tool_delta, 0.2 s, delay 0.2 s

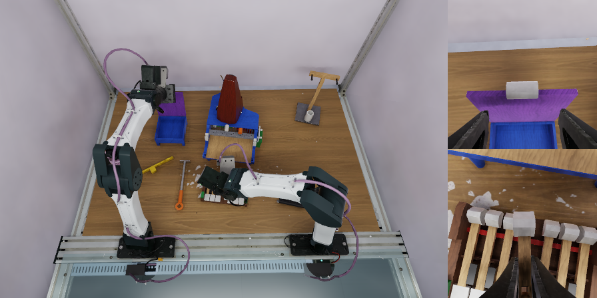R 2 891 372, -6 85 53, 100 2 7, 9. L -237 753 690, 2 67 74, 100 0 -2, 55. Camera 968, -1 87 50, 100 1 0

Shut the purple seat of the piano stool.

R498504508484500518491 L502501499500501500501
